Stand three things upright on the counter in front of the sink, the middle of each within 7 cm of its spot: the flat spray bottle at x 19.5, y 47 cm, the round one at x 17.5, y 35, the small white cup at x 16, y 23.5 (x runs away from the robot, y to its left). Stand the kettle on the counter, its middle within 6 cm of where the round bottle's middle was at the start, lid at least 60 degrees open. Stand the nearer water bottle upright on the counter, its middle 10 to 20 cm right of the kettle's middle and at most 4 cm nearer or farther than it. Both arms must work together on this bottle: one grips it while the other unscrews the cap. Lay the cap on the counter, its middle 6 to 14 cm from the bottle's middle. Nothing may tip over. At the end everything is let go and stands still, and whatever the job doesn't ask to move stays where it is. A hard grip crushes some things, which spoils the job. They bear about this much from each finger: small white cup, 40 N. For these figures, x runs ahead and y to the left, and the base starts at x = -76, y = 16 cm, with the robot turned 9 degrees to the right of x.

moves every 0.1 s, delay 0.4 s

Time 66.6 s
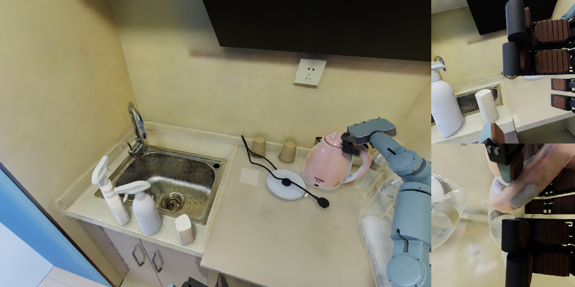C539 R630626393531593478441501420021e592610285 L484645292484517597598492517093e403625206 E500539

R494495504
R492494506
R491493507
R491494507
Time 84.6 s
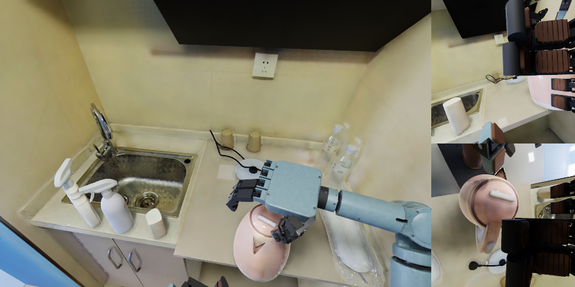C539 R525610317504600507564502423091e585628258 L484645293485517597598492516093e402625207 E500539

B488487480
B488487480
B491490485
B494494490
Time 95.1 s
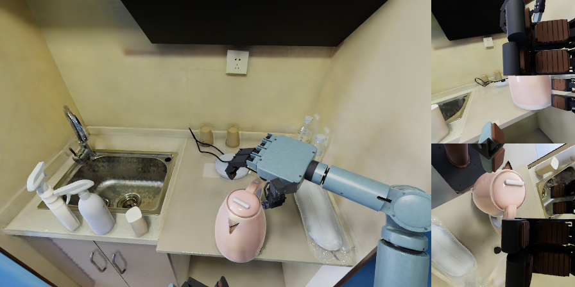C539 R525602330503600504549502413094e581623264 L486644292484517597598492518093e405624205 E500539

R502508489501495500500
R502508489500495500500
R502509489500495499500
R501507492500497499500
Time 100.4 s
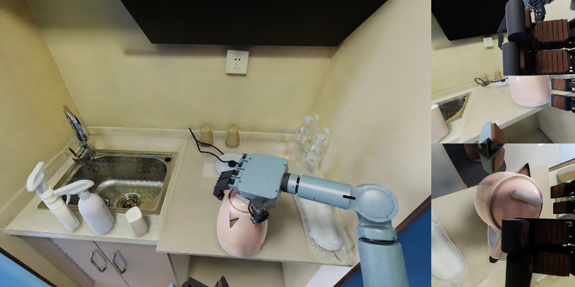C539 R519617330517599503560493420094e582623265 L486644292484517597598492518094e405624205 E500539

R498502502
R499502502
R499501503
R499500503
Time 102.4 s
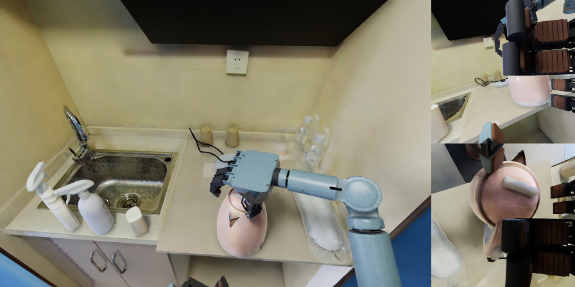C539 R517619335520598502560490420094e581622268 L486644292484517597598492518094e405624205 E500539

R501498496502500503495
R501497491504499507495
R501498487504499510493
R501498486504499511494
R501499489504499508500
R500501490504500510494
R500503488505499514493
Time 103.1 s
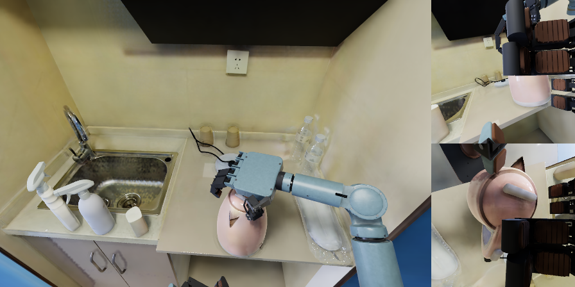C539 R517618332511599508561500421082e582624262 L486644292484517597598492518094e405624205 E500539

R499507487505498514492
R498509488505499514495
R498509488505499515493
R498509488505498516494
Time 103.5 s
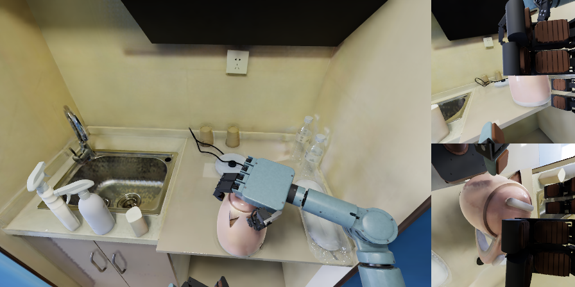C539 R517616327493598517561518423072e583628250 L486644292484517597598492518094e405624205 E500539

R497507489503498514495
R498506492503499510500
R501508498502499505500
R503510502
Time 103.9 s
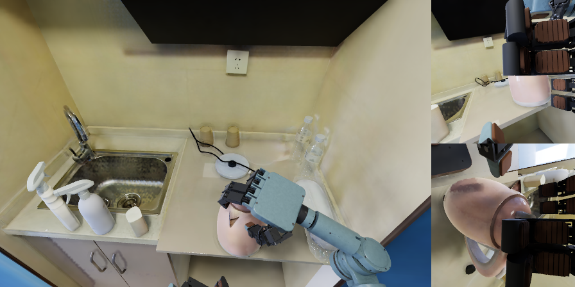C539 R517620323472592528556539427059e581629238 L486644292484517597598492518094e405624205 E500539

R505505506
R507499508
R507497508
R506496507
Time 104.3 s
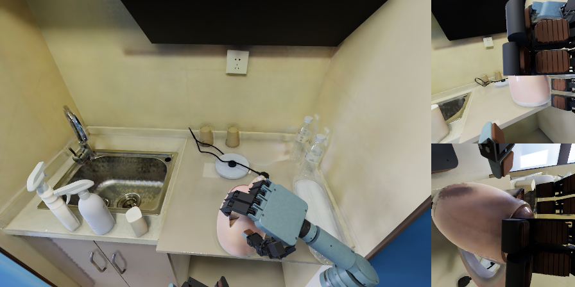C539 R517623322463588529554546430056e580629235 L486644292484517597598492518094e405624205 E500539

R505494506
R505493506
R505492507
R504492507
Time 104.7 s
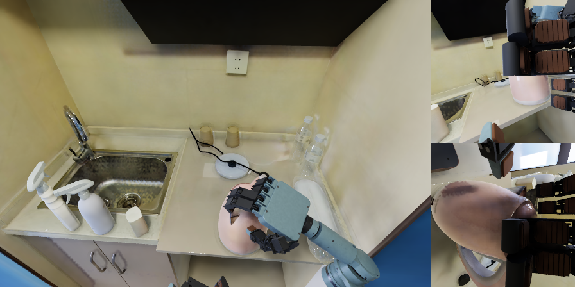C539 R519622324463588529554546430056e581629238 L486644292484517597598492518094e405624205 E500539

R503491508
R501490509
R499493512
R497496513
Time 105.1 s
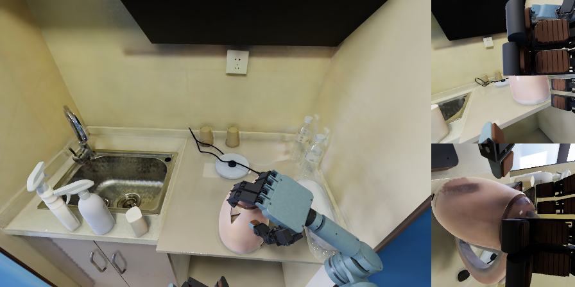C539 R521618328462588528554546429055e582629242 L486644292484517597598492518094e405624205 E500539

R496497513
R496497513
R497497510
R498495510500500500519
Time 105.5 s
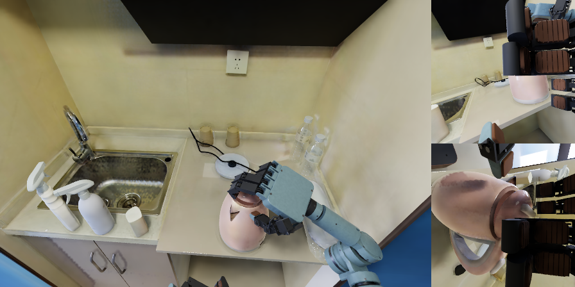C539 R521616332463588529554546430055e582629246 L486644292484517597598492518094e405624205 E500539

R499493511500500500518
R499494509500500500507
R500493507499502499514
R501492506498503497514
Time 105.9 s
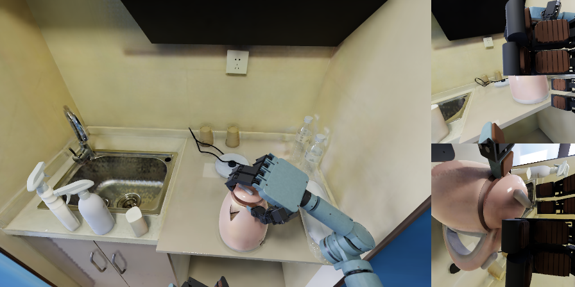C539 R519614337463588529554546429063e582628251 L486644292484517597598492518094e405624205 E500539

R503490507498503496513
R504489507498504496508
R505489506498504495500
R505491506498504495500
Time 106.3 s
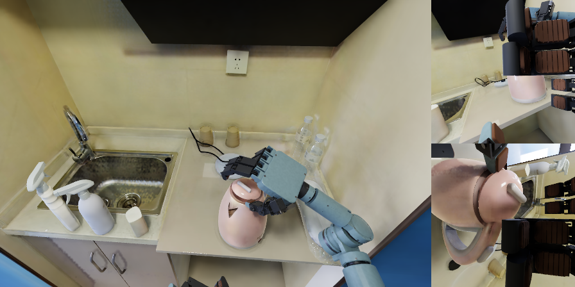C539 R519611340465590527553543427085e582627254 L486644292484517597598492518094e405624205 E500539

R506492507498504496500
R507493507498504496500
R507494508498505495500
R507495508497504495500
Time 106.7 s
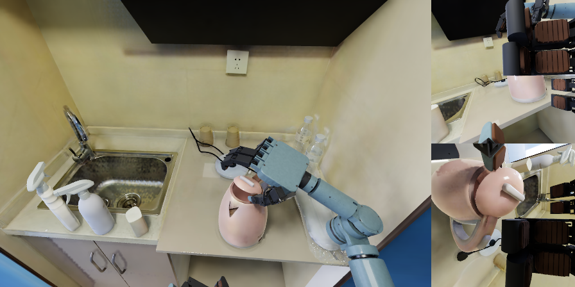C539 R521607343473593525551536422093e583627256 L486644292484517597598492518094e405624205 E500539

R507495508497504496500
R507495507498504496500
R506497506498503496500
R506497506498503497500
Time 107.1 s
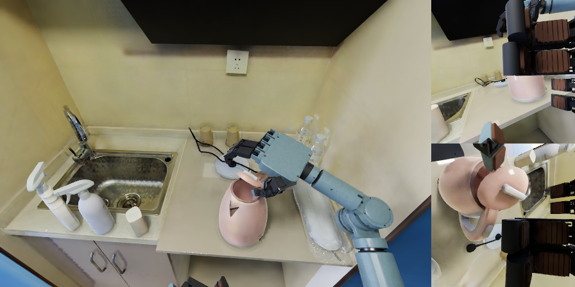C539 R524604346480596522548529417093e585626260 L486644292484517597598492518094e405624205 E500539

R502493502
R498489498
R498488498
R498487498
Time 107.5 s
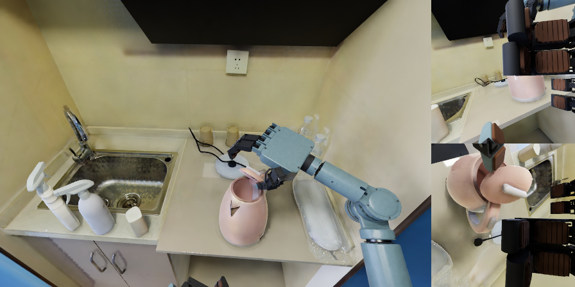C539 R527603349487597519545523414093e587625264 L486644292484517597598492518094e405624205 E500539

R498489498
R498489498
R497488497
R497487497
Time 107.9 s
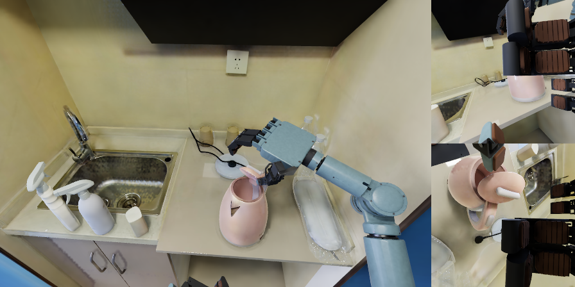C539 R526598348487597519545523414092e586624266 L486644292484517597598492518094e405624205 E500539

R499492499
R500497500
hold
hold
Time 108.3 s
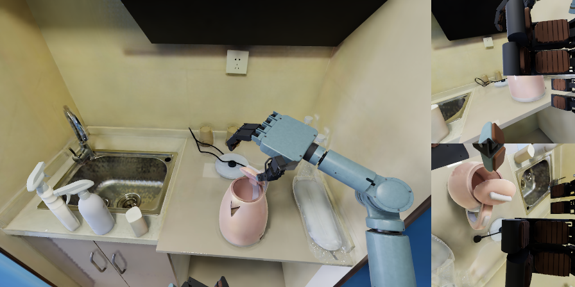C539 R525593347487597519545523414092e585623268 L486644292484517597598492518094e405624205 E500539

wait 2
R498506499
R495511499
R496510499
R496511499
R496513499
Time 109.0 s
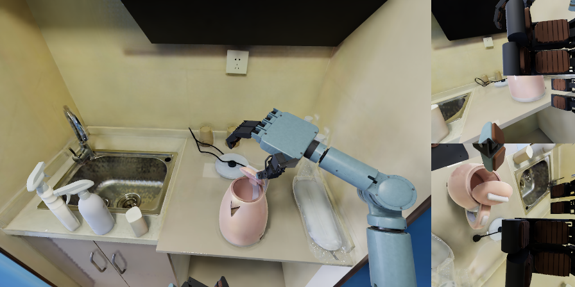C539 R525593347488597520545524414092e585622268 L486644292484517597598492518094e405624205 E500539

R496514498
R497508499
R500508502
R502511505
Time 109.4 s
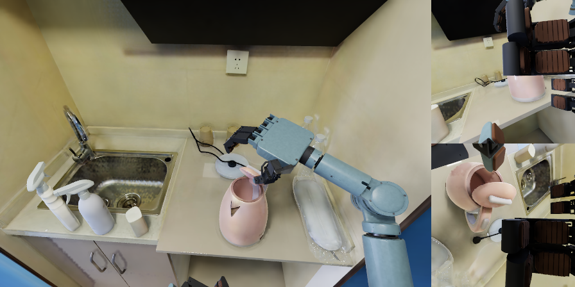C539 R523597347488597520545524414092e584624265 L486644292484517597598492518094e405624205 E500539

R501511505
R502510506
R503511507
R502508505
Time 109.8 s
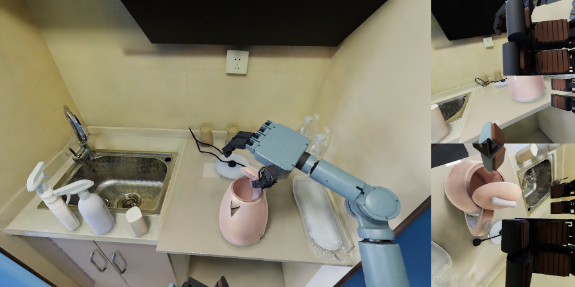C539 R523601348487597520545524414092e584625263 L486644292484517597598492518094e405624205 E500539

R504500505
R507495507
R507494508
R506494507
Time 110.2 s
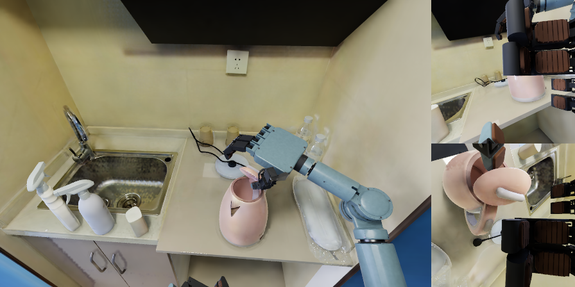C539 R523605350487597520545524414093e585625264 L486644292484517597598492518094e405624205 E500539

R505495506
R505496506
R505497505
R506497506
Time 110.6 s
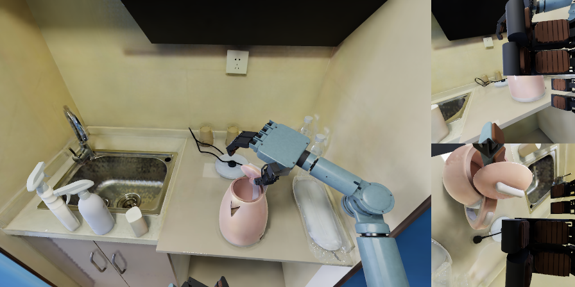C539 R526603353487597520545524414093e586624266 L486644292484517597598492518094e405624205 E500539

R502493503
R499489499
R498487498
R499487499
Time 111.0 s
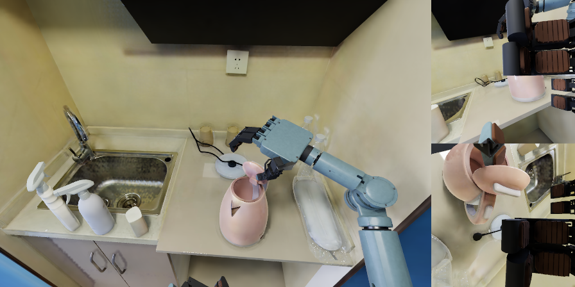C539 R528601356487597520545523414093e587623269 L486644292484517597598492518094e405624205 E500539

R499488499
R500488500
R501487501
R502486502
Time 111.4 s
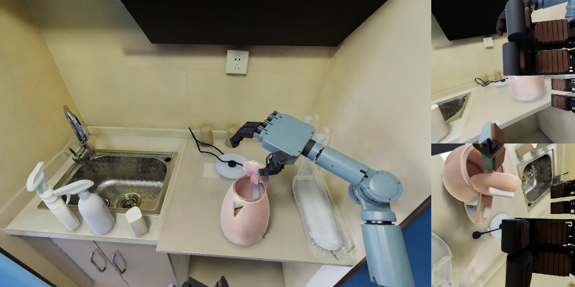C539 R528597355487597519545523414093e588621272 L486644292484517597598492518094e405624205 E500539

R501488502
R504493504497505500506
R507497507494510500506
R508497508494512500510
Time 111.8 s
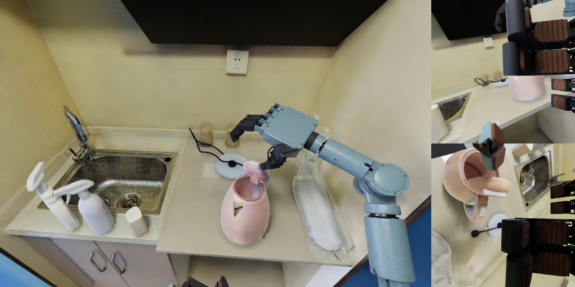C539 R528591355487597519545523414093e587619275 L486644292484517597598492518094e405624205 E500539

R508497508494511500508
R507497507495510499500
R506499506495509499509
R506499506496508500509
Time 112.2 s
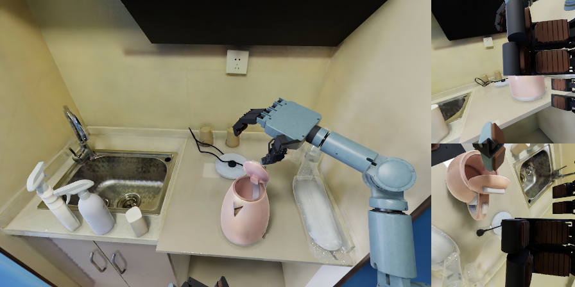C539 R530589358489599513534516407100e586618277 L486644292484517597598492518094e405624205 E500539

R505498505496507500500
R504498504496507500500
R503498503498505500500
R502499503498504500508
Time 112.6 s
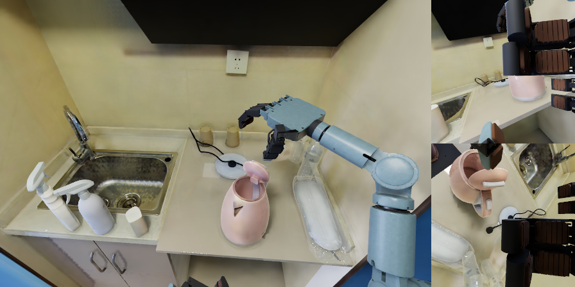C539 R533588361490599507520509402110e582616278 L486644292484517597598492518094e405624205 E500539

R503499503497504500509
R503499503497504500500
R503499503498505500500
R502499502498504500500
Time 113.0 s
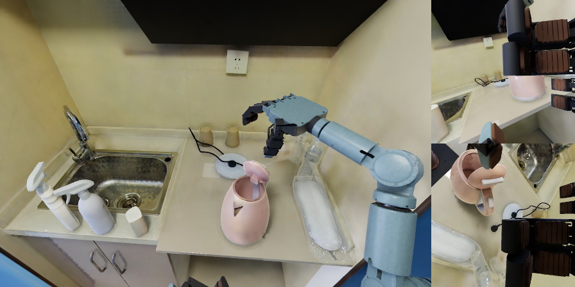C539 R535588362491600503511504401114e579614279 L486644292484517597598492518094e405624205 E500539

R502499502498503500500
R502499502498503500500
R502500502498503500500
hold
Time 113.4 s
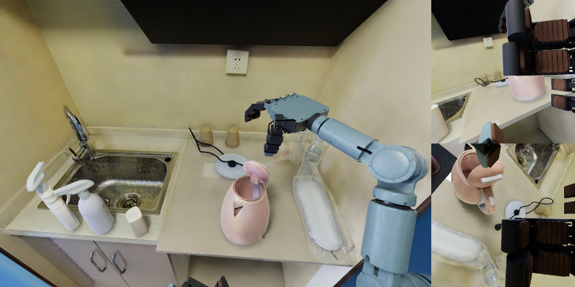C539 R536587364491600499505500400118e577612280 L486644292484517597598492518094e405624205 E500539

R500500501500501500506
R501500501499502500506
R501499501
R501499502499502500500
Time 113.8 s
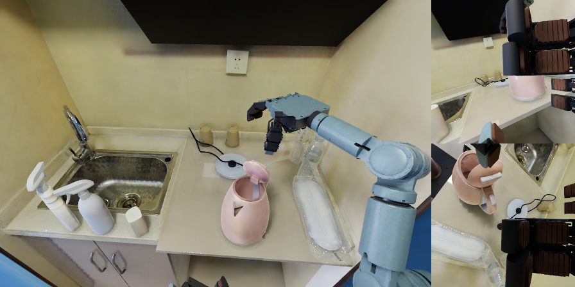C539 R537587364491600497501497400118e575611280 L486644292484517597598492518094e405624205 E500539

R502500502498503500500
R501500501
R501499501499502500500
R502500502498503500500
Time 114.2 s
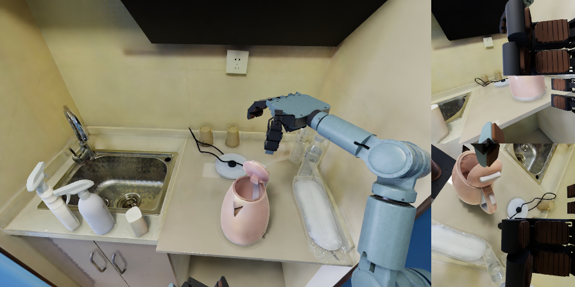C539 R538587365490599496497495400123e574610281 L486644292484517597598492518094e405624205 E500539

R501499502499502500500
R501499501499502500500
hold
hold
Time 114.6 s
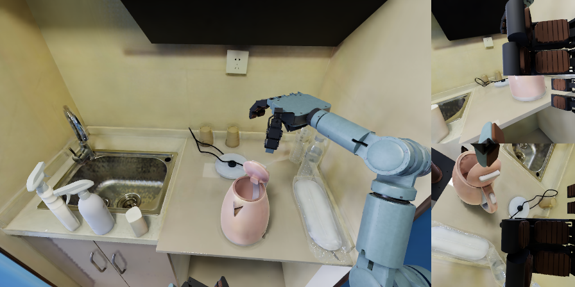C539 R539587366490599494494493400123e573609281 L486644292484517597598492518094e405624205 E500539

hold
hold
hold
R506511500498503500500e504506496
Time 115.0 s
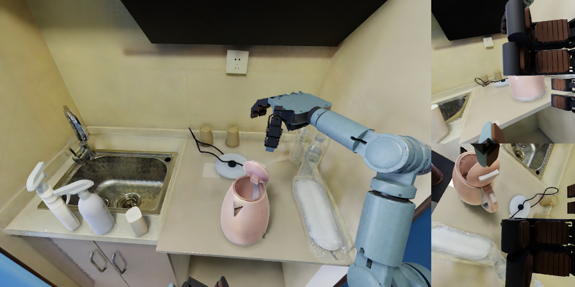C539 R539586366490599493492492401123e573609281 L486644292484517597598492518094e405624205 E500539

R519539498495508501500e514522483
R533570491492512500500e527537465
R540589478490513498500e534542451
R539589468490512497500e536538444
R529574465492508497500e532527448
R517548473495504498500e521515464
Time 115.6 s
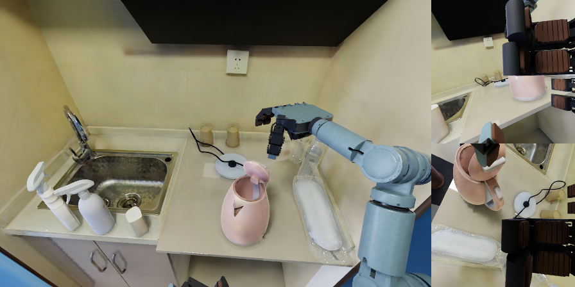C539 R546602365487598487482485403123e579616273 L486644292484517597598492518094e405624205 E500539

R506518489497501499500e507505487
R501504498
hold
hold
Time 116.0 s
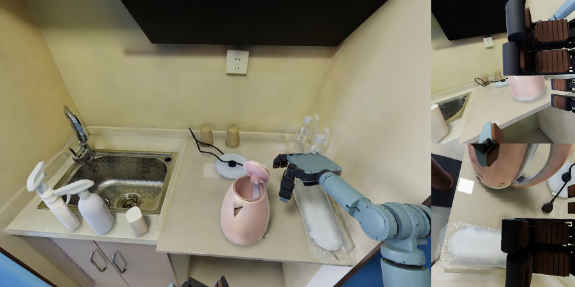C539 R559632352487597477469474408123e590628256 L486644292484517597598492517094e405624205 E500539

hold
R496501501501498500500
R492503502502496500500
R490504503502494500500
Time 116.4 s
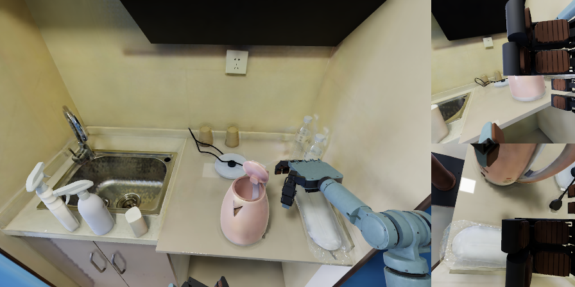C539 R558633352488597477470474408124e592629254 L486644292484517597598492518094e405624205 E500539

R488505503502493500500
R491504502501495500500
R492503497500497500500
R492501493501498500500
R492501490
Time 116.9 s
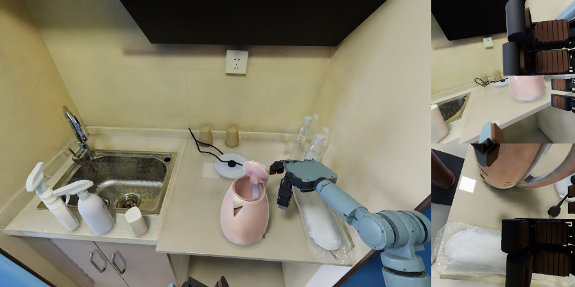C539 R554634353489597479477477405124e594629254 L486644292484517597598492518094e405624205 E500539

R493501489
R493500489500499500500
R493500488
R493501488
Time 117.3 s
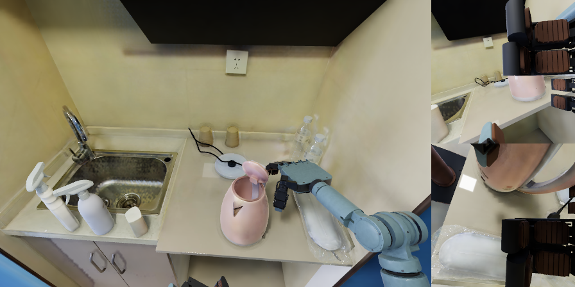C539 R551635351490597479480478405125e594630252 L486644292484517597598492518094e405624205 E500539

R492501488
R493501488499499500500
R493500489
R492500492500497500500
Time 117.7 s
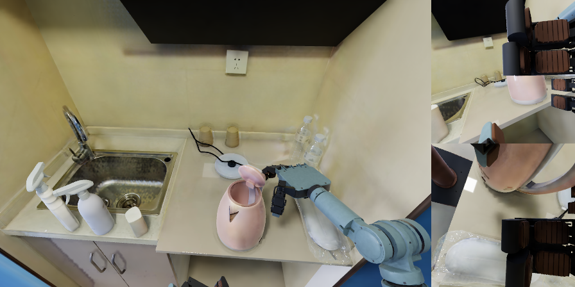C539 R548635345490598480481478404125e592631248 L486644292484517597598492518094e405624205 E500539

R490500494500495501500
R490501499500493500500
R489500503500491500500
R488500504500490500500
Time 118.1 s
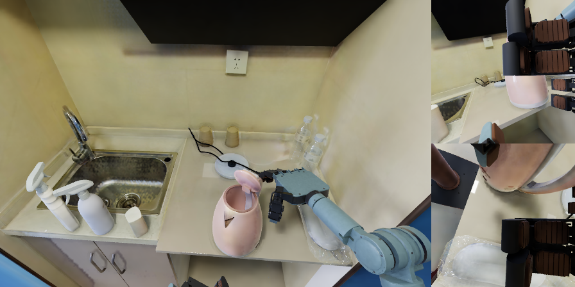C539 R545635341491597479483478404126e592631247 L486644292484517597598492518094e405624205 E500539

R488501504500490500500
R495498505500494500500
R501495507
R505493506
